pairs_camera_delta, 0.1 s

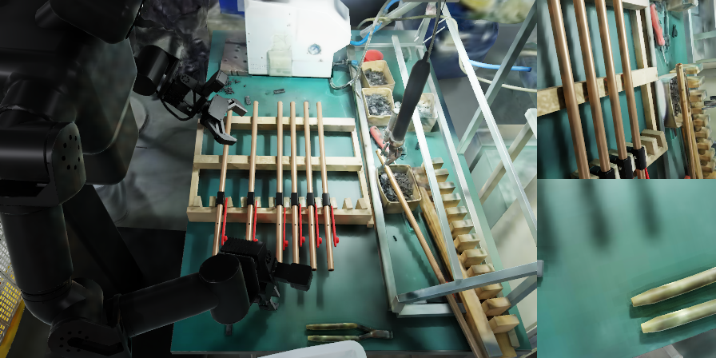R 7 289 1035, 25 64 73, -29 76 -58, 27. L -69 -137 1217, 81 47 34, -22 79 -58, 107. Camera 1039, 0 -60 -80

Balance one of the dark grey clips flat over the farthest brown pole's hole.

R: position x=+2 y=+5 z=+5 rotation rx=+0.0 ry=+0.1 rz=+0.2 grip=-1
